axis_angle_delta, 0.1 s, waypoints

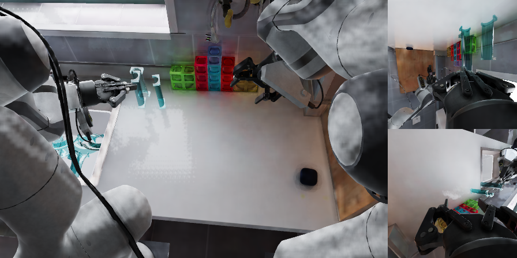R 470 -53 400, 0 57 -82, 18 81 56, 88. L 502 290 372, 49 -83 -29, 86 50 1, 4. Camera -106 -12 1117, 53 11 -84, 10 -99 -6

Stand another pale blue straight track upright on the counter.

right position: 0.0 0.0 0.0; rotation: -0.57 -0.74 0.37 0.4
left position: 0.6 1.2 -2.3; rotation: -0.69 -0.07 -0.72 0.8; gripper: 0.0
